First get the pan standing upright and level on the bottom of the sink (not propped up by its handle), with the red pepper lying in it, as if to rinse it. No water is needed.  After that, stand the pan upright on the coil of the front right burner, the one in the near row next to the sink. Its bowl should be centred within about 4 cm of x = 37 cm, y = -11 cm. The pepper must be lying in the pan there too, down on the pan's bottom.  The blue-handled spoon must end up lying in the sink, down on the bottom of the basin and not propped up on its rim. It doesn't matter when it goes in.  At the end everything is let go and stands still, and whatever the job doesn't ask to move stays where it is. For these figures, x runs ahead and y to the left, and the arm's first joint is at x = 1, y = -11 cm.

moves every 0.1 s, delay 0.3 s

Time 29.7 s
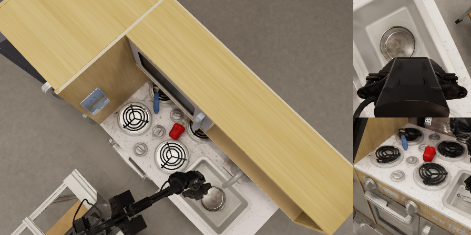C579 R523792233525591467592488537034

R492497522499478501505
R492498522499478501500
R491498522500479501505
R491498522500478501500
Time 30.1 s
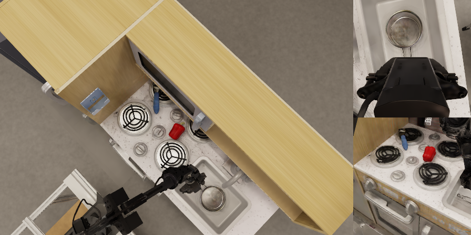C579 R521791240531591474579491561040

R491498521500479501505
R491498521500480501500
R490498521500479501505
R490498522500479501500
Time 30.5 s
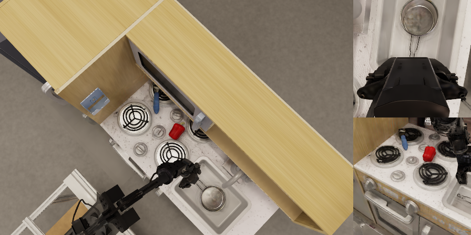C579 R519791247536592482557494582045

R490498522500480501500
R490499522500480502500
R490499523501480502500
R490498522501480502500
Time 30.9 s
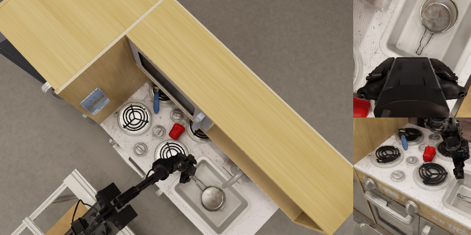C579 R516791254539592491530497595050

R490498522501480501500
R490498522501481501500
R493499515501489501500
R494499515501490501500
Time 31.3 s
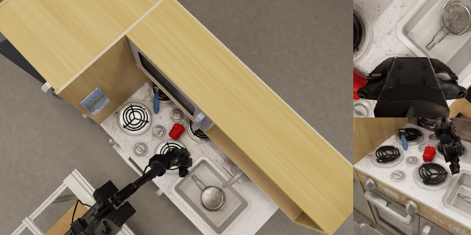C579 R512792261537593500501500600050

R494498516501487501500
R494499515501488501500
R494499511501494501500
R495500509501495501500
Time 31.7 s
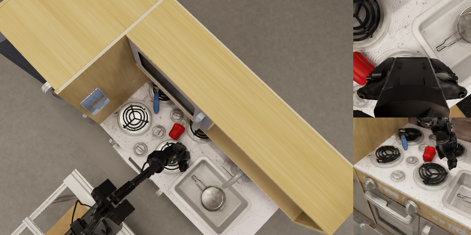C579 R511791267535593506482501598050

R495501509501493501500
R494500511501492501500
R494500511501492501500
R495500511501492501500
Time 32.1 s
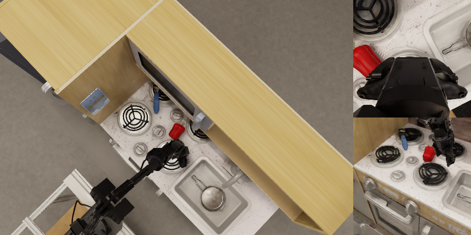C579 R509790270534594510471501596050

R496500508501495501500
R497500505
R497500503
R497500503
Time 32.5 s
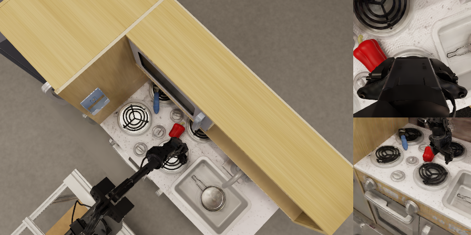C579 R508790273532594513460501592050

R497500503
R497500503
R498500502
R499500502
hold
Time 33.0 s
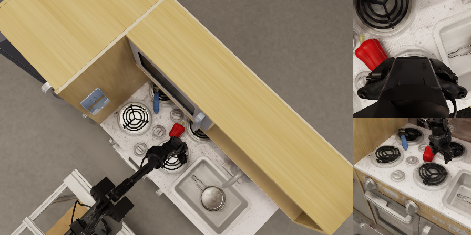C579 R508790273531594513460500592050

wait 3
R497501507499492501500
R494501515499484501500
R491501518499481501500
R490502519499480502500
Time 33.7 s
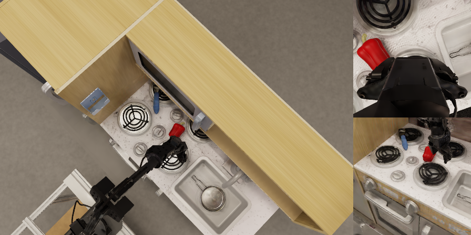C579 R507790274530594515458500591050

R491501519499481502500
R491501518498481502500
R492507518498481502500
R493513518498482502500
